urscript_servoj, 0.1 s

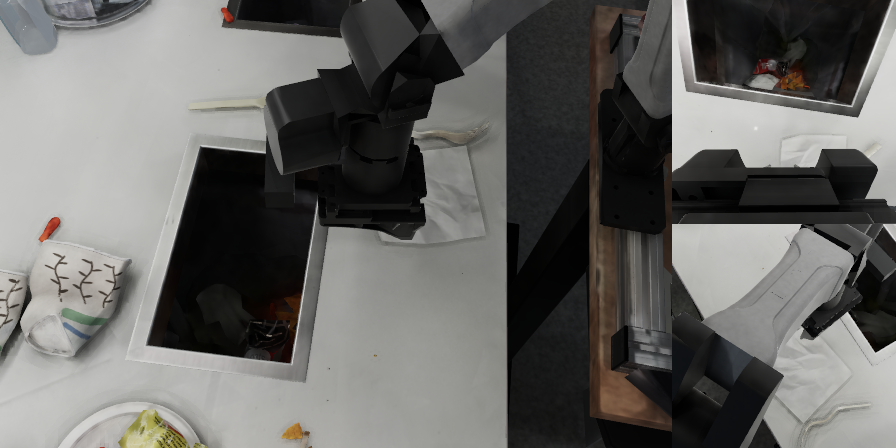R joints 29 106 77 -58 -1 17, 258 161 53, 3 4 -100, 20 -98 -3, 34. Camera 273 495 650, 8 -46 -88, -98 -18 0
servoj([0.5072, 1.8448, 1.3372, -1.0173, -0.0151, 0.3018])
rq_move(137)

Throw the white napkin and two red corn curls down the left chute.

servoj([0.5213, 1.7949, 1.2849, -0.9424, -0.0010, 0.2685])
rq_move(138)
